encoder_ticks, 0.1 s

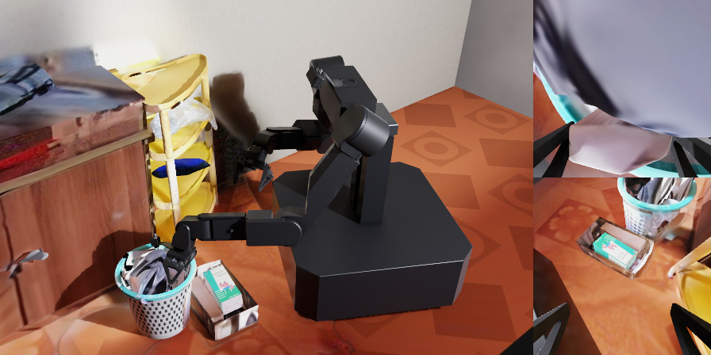R joints 5 23 14 -119 -30 29 61, 417 -94 353, 44 60 -67, 81 -59 0, 99. L joints 38 -7 -21 52 -3 -8 -73, 688 215 245, 29 25 -93, -34 -88 -34, 89. Torso joints 320. Base. Camera 610 1584 1538, -13 -82 -56, -99 15 0
2109,2306,2208,697,1701,2377,2737,99,2475,1968,1814,2642,2016,1958,1215,89,320,0,0,2048

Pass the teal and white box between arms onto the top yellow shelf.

2109,2306,2208,697,1701,2377,2737,99,2475,1968,1814,2658,2022,1952,1185,90,320,0,0,2048
